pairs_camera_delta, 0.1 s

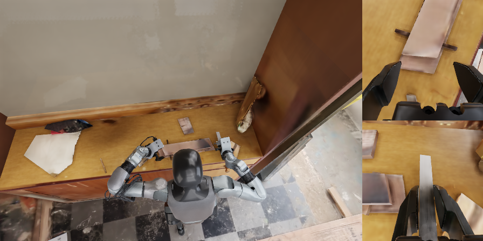R 231 127 1098, -12 -49 86, 99 -16 5, 18. L -120 180 1076, 52 12 85, 50 76 -41, 74. Camera 1907, -2 -48 -88

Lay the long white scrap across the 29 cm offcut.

R: position x=-37 y=+7 z=-2 rotation rx=-1.5 ry=-1.9 rz=-2.1 grip=-18 | L: position x=-15 y=+6 z=-1 rotation rx=+1.2 ry=+1.6 rz=-2.9 grip=+1
